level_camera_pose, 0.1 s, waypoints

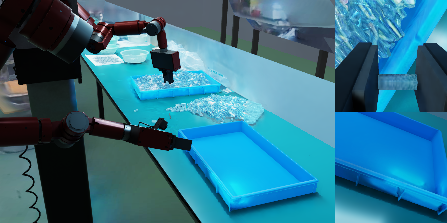R 27 430 798, 86 37 34, 46 -31 -83, 78. L 4 499 1572, 15 99 5, 70 -7 -71, 20. Camera 584, 0 39 92, 100 0 0
R507607449586537534546469417078 L501625643515599505570493429020

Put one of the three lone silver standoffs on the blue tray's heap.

R507607449586537534546469417077 L505625659521597509555496417007
